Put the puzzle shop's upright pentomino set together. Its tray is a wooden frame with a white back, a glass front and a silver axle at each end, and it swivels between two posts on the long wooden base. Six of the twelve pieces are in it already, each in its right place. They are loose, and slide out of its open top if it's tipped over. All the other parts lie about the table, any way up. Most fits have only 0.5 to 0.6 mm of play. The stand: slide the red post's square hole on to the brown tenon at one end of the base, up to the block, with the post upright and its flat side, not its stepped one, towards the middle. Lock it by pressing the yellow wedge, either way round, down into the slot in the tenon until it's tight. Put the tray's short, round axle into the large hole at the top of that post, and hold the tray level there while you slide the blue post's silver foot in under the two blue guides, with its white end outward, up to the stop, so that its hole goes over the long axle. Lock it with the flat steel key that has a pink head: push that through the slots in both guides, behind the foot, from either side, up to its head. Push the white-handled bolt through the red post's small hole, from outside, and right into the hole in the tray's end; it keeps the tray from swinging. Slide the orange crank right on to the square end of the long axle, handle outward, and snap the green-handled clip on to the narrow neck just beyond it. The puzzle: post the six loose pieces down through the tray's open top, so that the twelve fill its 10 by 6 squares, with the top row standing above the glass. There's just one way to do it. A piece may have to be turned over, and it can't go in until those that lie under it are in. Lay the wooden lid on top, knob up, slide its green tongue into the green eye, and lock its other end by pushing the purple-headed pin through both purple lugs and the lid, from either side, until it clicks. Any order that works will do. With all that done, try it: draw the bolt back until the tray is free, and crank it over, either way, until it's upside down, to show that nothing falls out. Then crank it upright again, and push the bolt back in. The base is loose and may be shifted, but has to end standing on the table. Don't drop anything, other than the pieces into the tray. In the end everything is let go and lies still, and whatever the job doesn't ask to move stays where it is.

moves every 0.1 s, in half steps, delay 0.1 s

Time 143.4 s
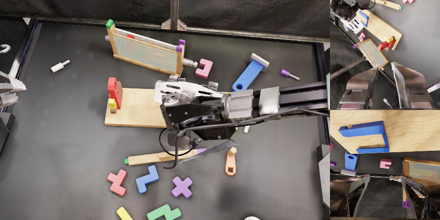C564 R519655342525570567596490474056 L439605309550579534575440529021

R581510531493522509500
R563508527494516505500
R562508525495518506500
R568512524495522508500
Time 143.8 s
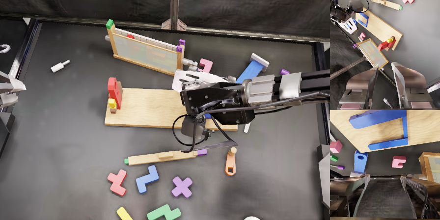C564 R530656347528573562594494465056 L439605309550579534575440529021

R583514531493526511500
R563510527495520506500
R562510525495522510500
R564512519495522512500
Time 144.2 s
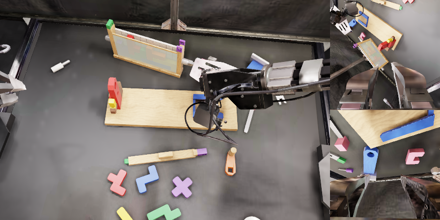C564 R541657351531576557589498455056 L439605309550579534575440529021

R568512522495524514500
R552510518497518508500
R537518515496514502500
R529526512496512498500
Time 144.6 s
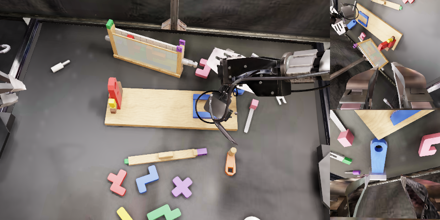C564 R550658355531579553583504445056 L439605309550579534575440529021

R529528514496514498500
R529532512494512497500
R527532510494510495500
R525530508494508495500
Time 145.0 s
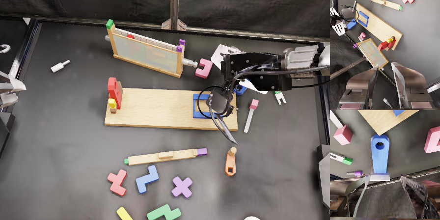C564 R553660357533580550580504441056 L439605309550579534575440529021

R521526508496508496500
R519526506496508496500
R519526506496508496500
R514522505496506496500
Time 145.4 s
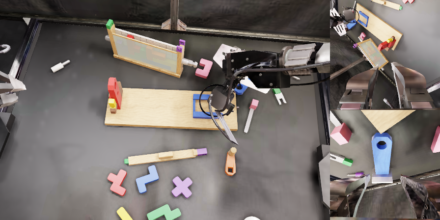C564 R555662358535580548579503438056 L439605309550579534575440529021

R512518503496506496500
R508514501
R504512502
R506512501
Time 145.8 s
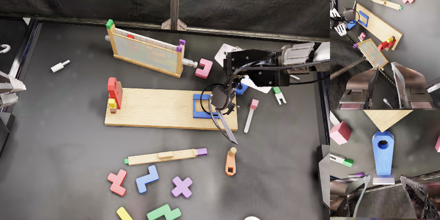C564 R556663359536580547578502437056 L439605309550579534575440529021

R506512501
R504508502
R502506502
hold
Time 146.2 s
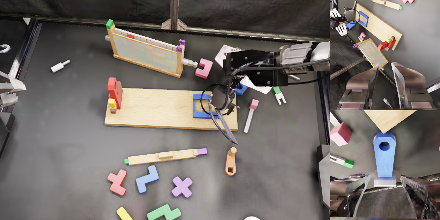C564 R557665359538580546577500436056 L439605309550579534575440529021

hold
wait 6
R506510505
R511518511
R513522513
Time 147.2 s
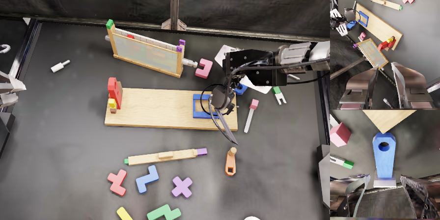C564 R557666360538581546577501436056 L439605309550579534575440529021

R511516507
R510514503
R510514503
R514516503
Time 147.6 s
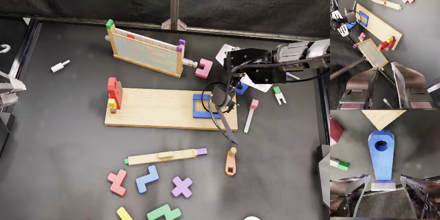C564 R558668361537581546577501436056 L439605309550579534575440529021

R514518503
R514520503
R512516501
R510510499
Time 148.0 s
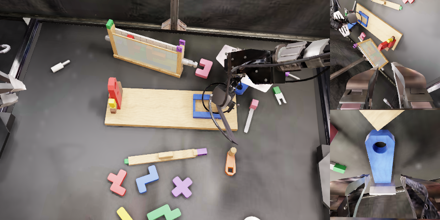C564 R558671363537581546577501436056 L439605309550579534575440529021

R510506497
R510504495
R508504495
R506504497
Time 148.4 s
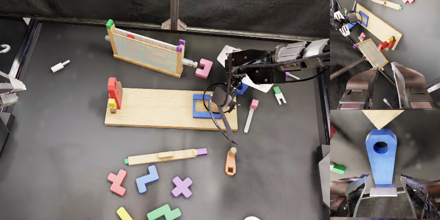C564 R559671363538581546577501436056 L439605309550579534575440529021

R504502498
hold
hold
hold
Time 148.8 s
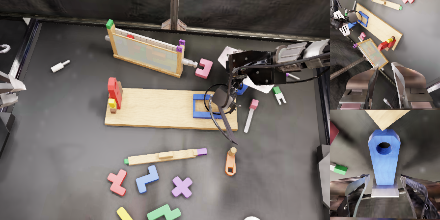C564 R560671362538581545577500436056 L439605309550579534575440529021

R500498500500500500460
R498500500500500502460
R498498502500500502460
R500498500500500500467
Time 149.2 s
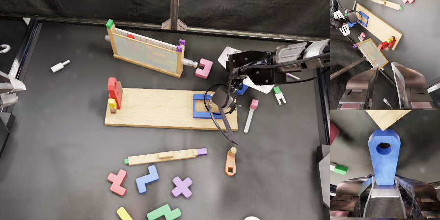C564 R560672362538581545577500436034 L439605309550579534575440529021

R500498502500500500467
R498498500500500502467
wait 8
R500474500
R500450500
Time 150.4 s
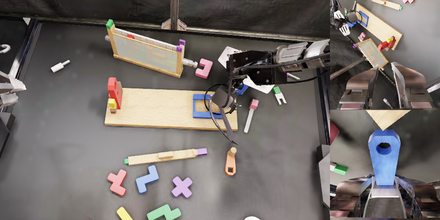C564 R560671362537581545577501436034 L439605309550579534575440529021

R500432502
R498426502
R494448505
R492470505
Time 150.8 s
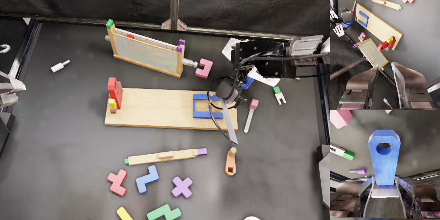C564 R561660362538581545576500436034 L439605309550579534575440529021

R492490505
R493492507
R493494507
R493494507
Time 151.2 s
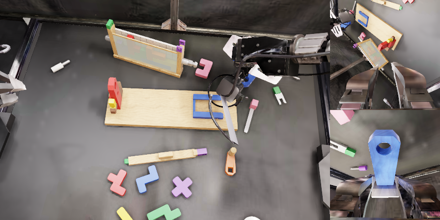C564 R561660362538581545576500435034 L439605309550579534575440529021

R494494505
R496496502
R496498500
hold
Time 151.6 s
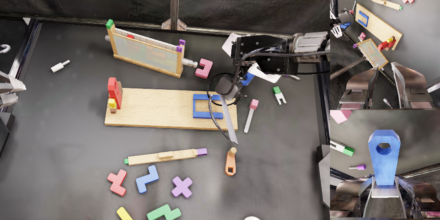C564 R560659362537581545576501435034 L439605309550579534575440529021

hold
R495500492493506513490
R493502485486512527490
R492500479483516538490
R494504474482518542490
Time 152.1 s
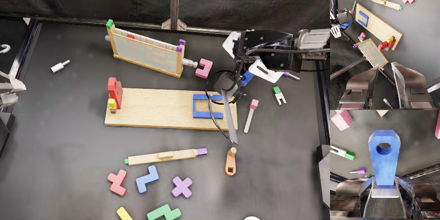C564 R558658361529587539573507432034 L439605309550579534575440529021

R495508470481520540490
R495508466479520540490
R495510464479520540490
R493510464479520540490
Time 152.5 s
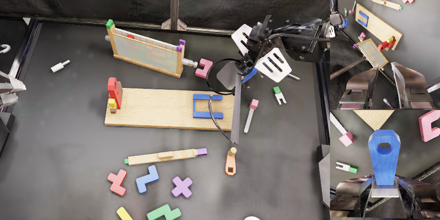C564 R556658357512595529564515425034 L439605309550579534575440529021

R493510464479520540490
R491508463480520542490
R491508463480520542490
R489508465478522542490
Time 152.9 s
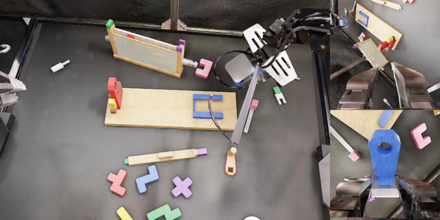C564 R554658351487598517551521417034 L439605309550579534575440529021

R491510465477524540490
R489508465478524542490
R489506465478522542490
R489506465476524542490
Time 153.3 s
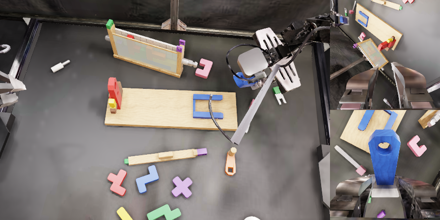C564 R552658346465593508538522410034 L439605309550579534575440529021

R489508465475526540490
R489508465475526540490
R489506467476526542490
R491506467474526542490
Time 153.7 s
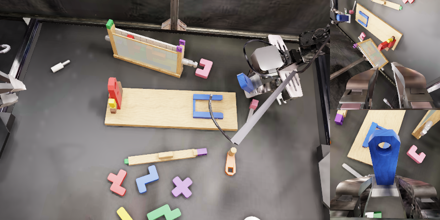C564 R550658341443582503523520405034 L439605309550579534575440529021

R491504469473526540490
R489506467471524541490
R491506469471524541490
R493508468469524541490
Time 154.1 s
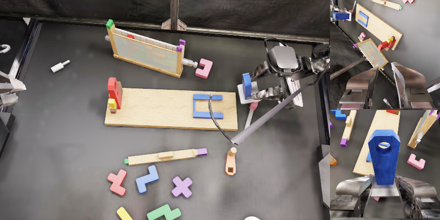C564 R548657337427568502510515402034 L439605309550579534575440529021

R496518476475520530490
R498526480480514520490
R501530484483510512490
R501530486485508509490
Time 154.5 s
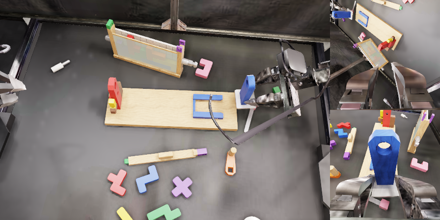C564 R546658334416555503501507400034 L439605309550579534575440529021

R503530486487508507490
R503530486487508507490
R503528486487508507490
R505522488486508505490
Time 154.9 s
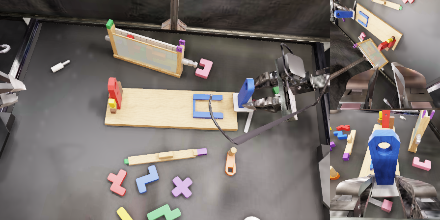C564 R546661334414551504499505400034 L439605309550579534575440529021

R505516488488506503490
R505514486490504501490
R505514488490504499490
R505512488490504499490
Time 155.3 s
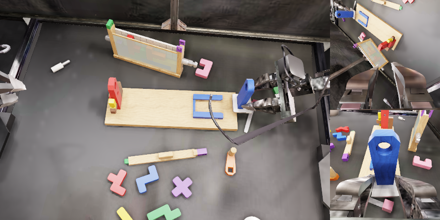C564 R546662334413550504497504400034 L439605309550579534575440529021

R505512486490502499490
R503510490492502501490
R503506494
hold
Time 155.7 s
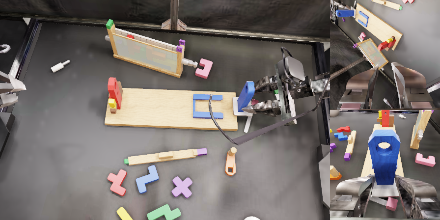C564 R546663333413550503497500400034 L439605309550579534575440529021

hold
hold
hold
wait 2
L514512523492490503521
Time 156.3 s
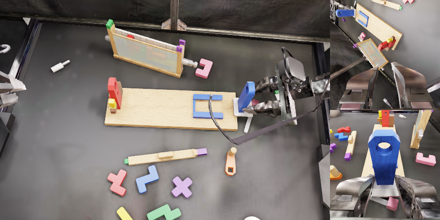C564 R546663332413550503496500400034 L439605309550579534575440529021

L530524544482482506521
L539530559481478508512
L545528560480478506500
L549526556480480504500
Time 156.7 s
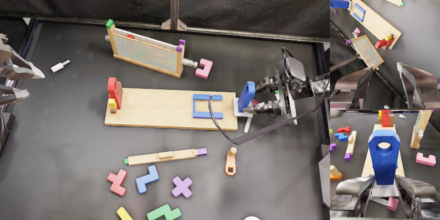C564 R546663332413550503496500400034 L444610317543585532574447542041

L549526560478480502500
L536516543484486499500
L536512543486486499500
L542518545484486501500
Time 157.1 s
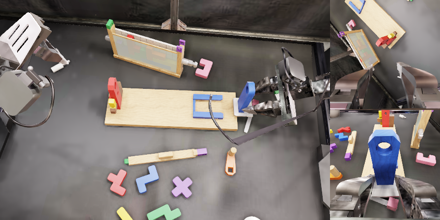C564 R546663332413550503496500400034 L450616326537589527571454554041

L549522560482482502500
L536512547486486499500
L536510545486486499500
L542514548484486501500
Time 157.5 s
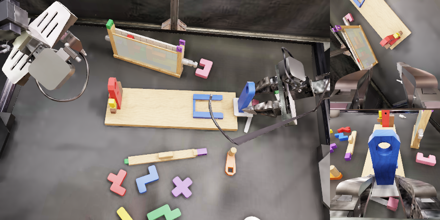C564 R546663332413550503496500400034 L456620334532592523567461564041

L547518560482482502500
L534512547488486499500
L538510545488488499500
L545514550486486499500
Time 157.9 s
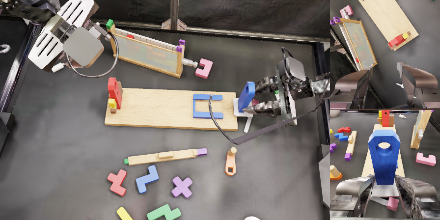C564 R546663332413550503496500400034 L463626343526595517561470573041

L547518560482482502500
L534508547488486499500
L534506545488486499500
L543508550486486499500
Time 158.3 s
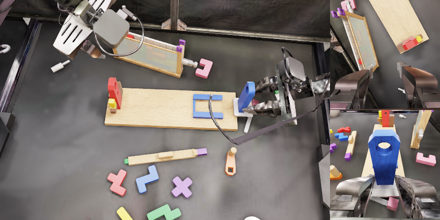C564 R546663332413550503496500400034 L468630351522597511555478580041

L548512562484482499500
L532504549488486499500
L534504547488486499500
L540504549484484499500
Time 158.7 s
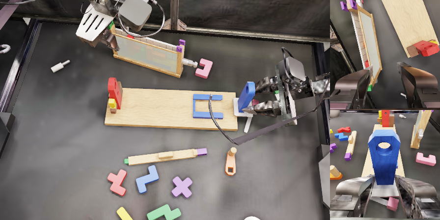C564 R546663332413550503496500400034 L474635360518598505548487587041

L541504555484482499500
L532496545488484499500
L525500530492490497500
L521504516496494496500
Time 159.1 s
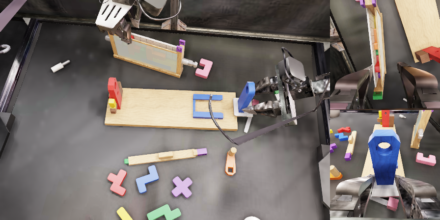C564 R546663332413550503496500400034 L480640368515599497540496591041

L521504512497494494500
L515498513497494494500
L515494511497496494500
L513490509499496494500
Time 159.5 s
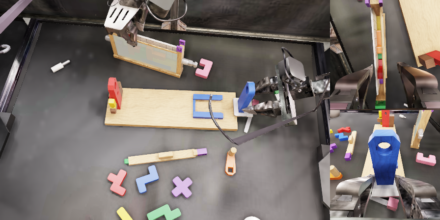C564 R546663332413550503496500400034 L482645369513599494538500593041

L513490509499496494500
L515488509499496492500
L515488511499496492500
L513484509499498492500
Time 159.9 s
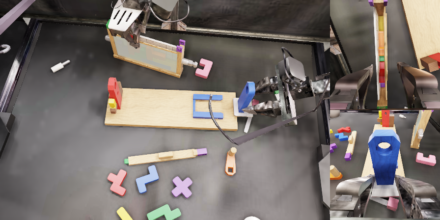C564 R546663332413550503496500400034 L483648370513599493536501593041

L511480507501498494500
L509474507503498494500
L508472503503500494500
L510472501501500492500
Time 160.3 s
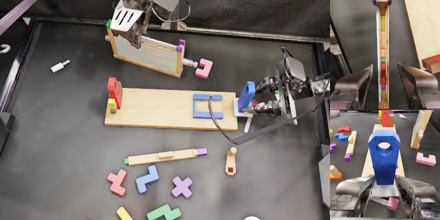C564 R546663332413550503496500400034 L483649371513599493535502594041

L508472503501500492500
L506474503501500494500
L504476504
L502480502
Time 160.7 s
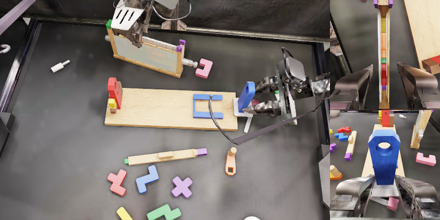C564 R546663332413550503496500400034 L484647371515599493535501594041

L500488502
L498496502
hold
hold
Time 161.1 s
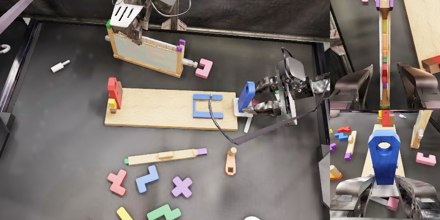C564 R546663332413550503496500400034 L484646371516598493535501594041

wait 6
L502518498
L504530498
L506540495
L501538492
